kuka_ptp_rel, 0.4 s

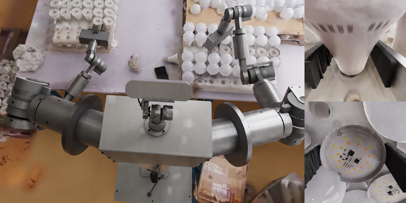R joints 149 -74 -102 -63 13 122 -28, 567 -307 137, 0 1 -100, 71 -71 -1, 69. L joints 71 82 -73 -82 41 46 -43, 683 395 145, 94 3 -34, 0 -99 -11, 42. Camera -249 4 1370, 35 2 -94, 6 -100 0

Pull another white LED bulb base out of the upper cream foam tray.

R: PTP_REL {A1 0.72, A2 -0.16, A3 0.02, A4 -0.47, A5 -0.05, A6 1.17, A7 0.12}
R: GRIP(71.8)
L: PTP_REL {A1 -0.53, A2 -0.12, A3 0.39, A4 -1.24, A5 -1.14, A6 1.50, A7 1.17}
L: GRIP(0.0)
